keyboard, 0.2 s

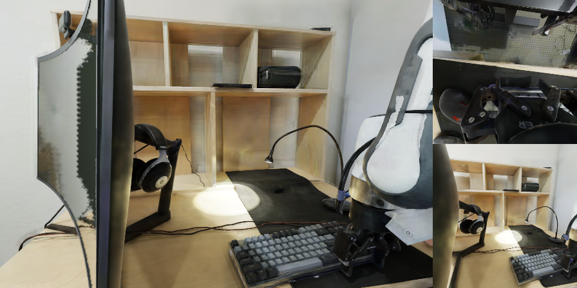R 329 350 378, -1 100 2, -97 0 -25, 88. Camera 375, 0 16 99, 100 0 0

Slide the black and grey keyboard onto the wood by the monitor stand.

> f4
